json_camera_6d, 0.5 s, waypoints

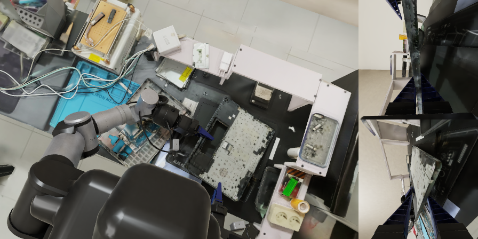R 142 244 983, 28 -79 54, -13 52 84, 41. L 121 74 1043, 86 49 13, -26 20 95, 12. Camera 1123, 0 -13 -99
{"right": {"position": [0.142, 0.244, 0.983], "rotation": [0.951, 0.307, -0.041, -0.133, 0.525, 0.841], "gripper": 0.041}, "left": {"position": [0.121, 0.074, 1.043], "rotation": [-0.442, 0.845, -0.300, -0.257, 0.201, 0.945], "gripper": 0.012}}

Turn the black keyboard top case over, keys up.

{"right": {"position": [0.142, 0.243, 0.983], "rotation": [0.951, 0.307, -0.043, -0.131, 0.522, 0.843], "gripper": 0.042}, "left": {"position": [0.121, 0.072, 1.040], "rotation": [-0.436, 0.851, -0.293, -0.214, 0.218, 0.952], "gripper": 0.000}}
